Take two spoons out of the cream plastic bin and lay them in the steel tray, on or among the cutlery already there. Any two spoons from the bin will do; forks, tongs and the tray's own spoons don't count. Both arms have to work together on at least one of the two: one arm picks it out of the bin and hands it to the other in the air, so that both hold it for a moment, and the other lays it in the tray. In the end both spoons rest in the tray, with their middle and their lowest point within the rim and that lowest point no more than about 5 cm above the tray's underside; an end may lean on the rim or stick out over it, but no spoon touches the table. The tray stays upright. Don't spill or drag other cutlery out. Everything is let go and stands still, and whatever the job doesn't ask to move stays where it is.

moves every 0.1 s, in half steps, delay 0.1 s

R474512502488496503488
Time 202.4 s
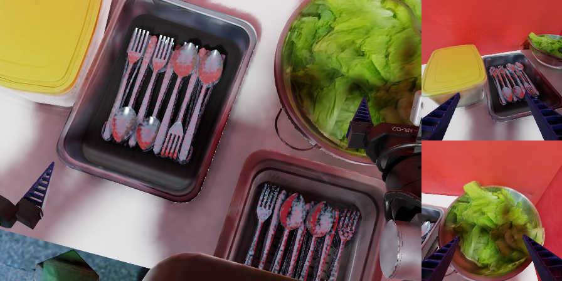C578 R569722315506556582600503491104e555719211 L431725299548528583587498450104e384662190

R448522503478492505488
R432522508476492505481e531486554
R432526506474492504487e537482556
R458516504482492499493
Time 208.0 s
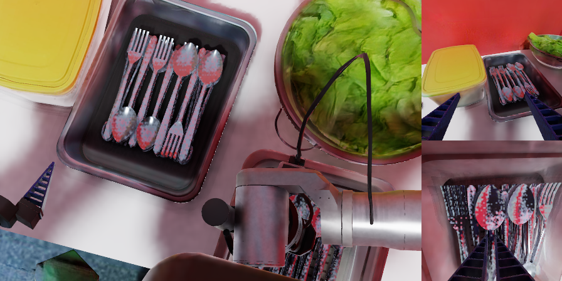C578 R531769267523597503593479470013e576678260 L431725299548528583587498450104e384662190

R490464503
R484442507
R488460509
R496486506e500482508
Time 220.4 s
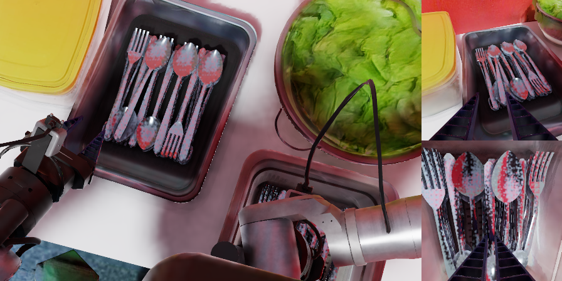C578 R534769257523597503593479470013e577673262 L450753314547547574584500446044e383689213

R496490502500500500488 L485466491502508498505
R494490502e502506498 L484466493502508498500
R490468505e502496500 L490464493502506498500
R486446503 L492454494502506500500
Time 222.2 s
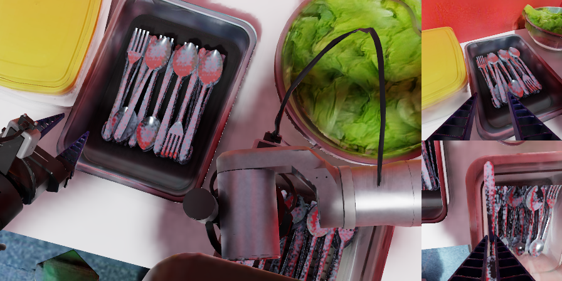C578 R515745275508599510595496470013e573662267 L446741311553545572580500440049e376676214

R459488560505502510490
R461496560505502510490
R462502564505502512490e482518503
R464504564505502512490e482520503
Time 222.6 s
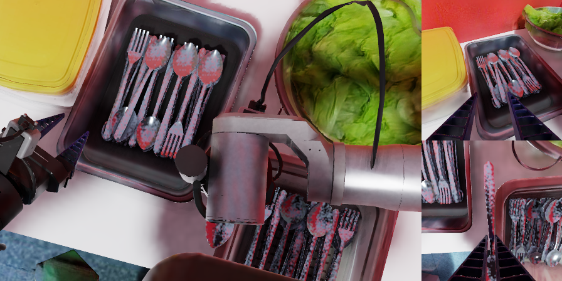C578 R507744287500599513595504469013e569662268 L446741311553545572580500440049e376676214

R463510560505502512490
R464514564507502510490
R466516562505504510490
R468520562505504510490
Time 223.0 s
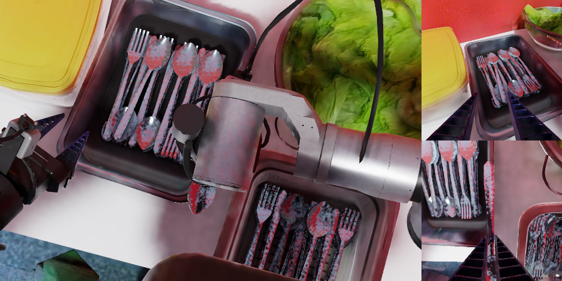C578 R499746300493598517594512469013e565666269 L446741311553545572580500440049e376676214

R470524562507502510490
R471526556504502508490
R473532552504502508490
R471536554505504510490e466534496
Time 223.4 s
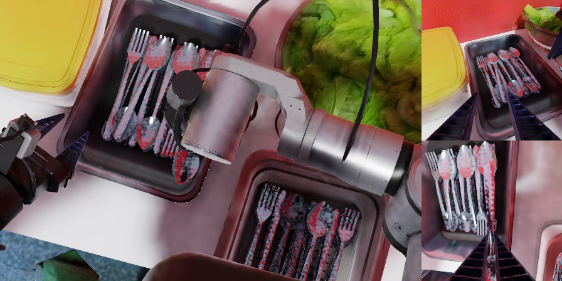C578 R493751312487597521593519469013e559670270 L446741311553545572580500440049e376676214

R479532543504504508490
R478540535504504508490
R478550537504502506490
R487540523
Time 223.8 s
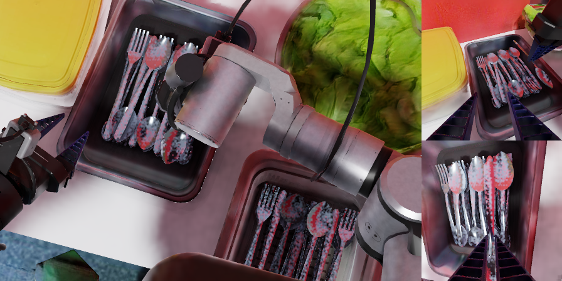C578 R488759321481595525591526468013e552675269 L446741311553545572580500440049e376676214

R497530510
R496532506500500502490
R496528502
R500518500
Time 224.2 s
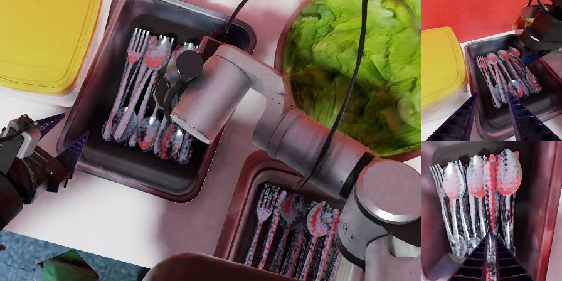C578 R486765324481595525591527468013e548678268 L446741311553545572580500440049e376676214

R498506498500500500514
R498502496500500500514
R504482492500500500515
R507462488500500500506
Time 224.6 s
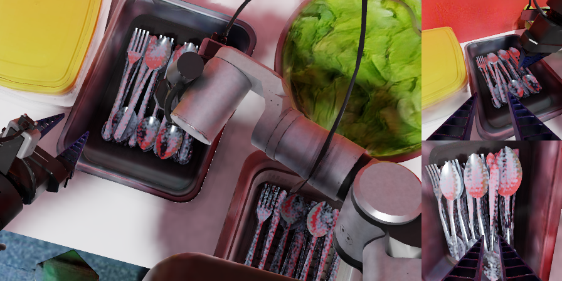C578 R486766324480595525591527467026e548678268 L446741311553545572580500440049e376676214

R513432485502498500518
R513412479502498500516e553452511
R515406477502498500519
R513408477502496500511
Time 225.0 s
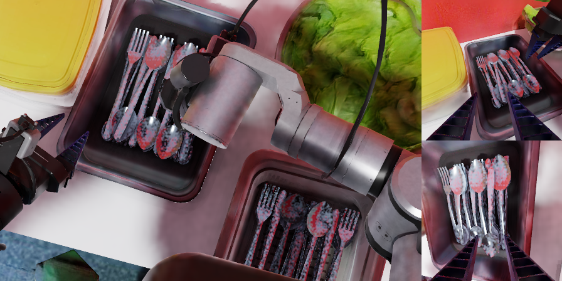C578 R490753320481595525590527467046e556672269 L446741311553545572580500440049e376676214

R505446486500498502506
R498482496
hold
hold
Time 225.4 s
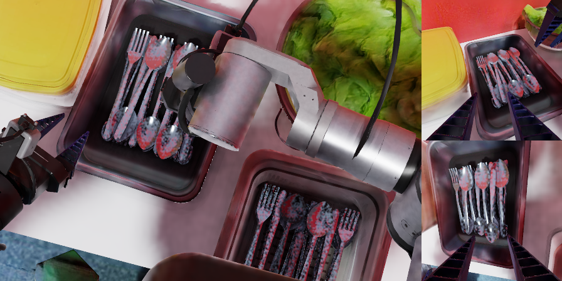C578 R491743318480595526591527468054e561667270 L446741311553545572580500440049e376676214

hold
hold
hold
hold
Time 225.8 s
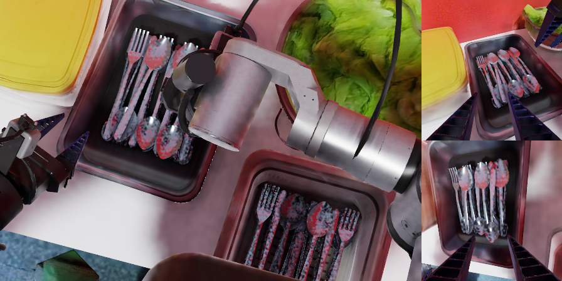C578 R491743318480595525591527468054e561667270 L446741311553545572580500440049e376676214

hold
hold
hold
hold
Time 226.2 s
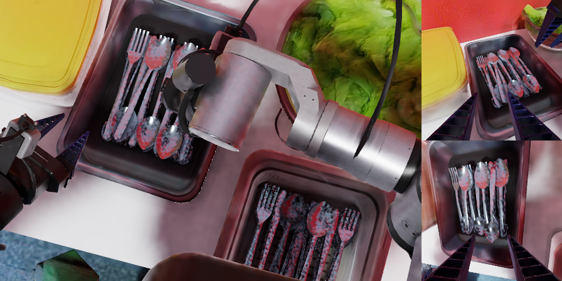C578 R491743317480595525591527468054e561667270 L446741311553545572580500440049e376676214

hold
hold
hold
hold
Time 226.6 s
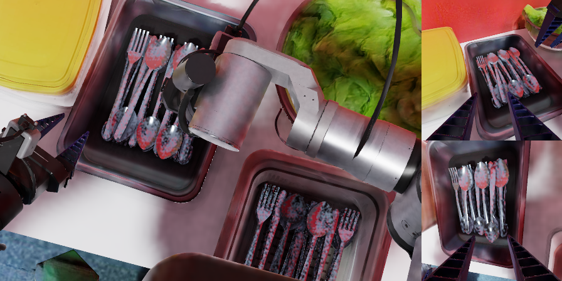C578 R491743317480595525591527468054e561667270 L446741311553545572580500440049e376676214

done
